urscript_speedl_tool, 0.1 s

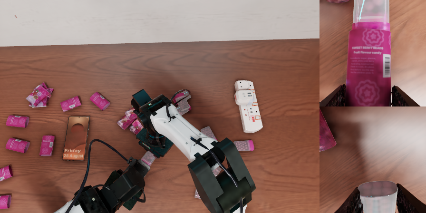R -18 847 227, -10 97 -20, 80 -4 -60, 34. L -83 847 136, 25 87 43, 81 6 -58, 42. Camera 920, 0 91 42, 100 0 0

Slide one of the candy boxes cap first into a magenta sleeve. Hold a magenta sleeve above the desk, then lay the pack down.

speedl(in_tool([-0.016, 0.002, 0.002, 0.00, 0.00, 0.00]), a=5) # right
rq_move(173) # right
speedl(in_tool([0.000, 0.000, 0.000, 0.00, 0.00, 0.00]), a=5) # left
rq_move(156) # left
